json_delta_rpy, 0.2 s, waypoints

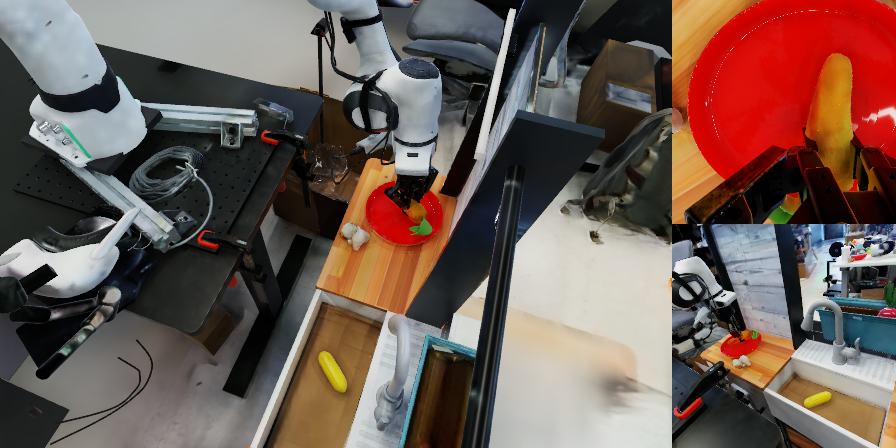R 590 187 141, 15 -12 -98, 56 83 -1, 24. Camera 625 -376 914, -20 50 -84, 93 37 0

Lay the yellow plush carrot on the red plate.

{"arm": {"position": {"x": 9.6, "y": 8.8, "z": -11.3}, "rotation": {"roll": 0.3, "pitch": -0.1, "yaw": -0.4}, "grip": 0.00}}
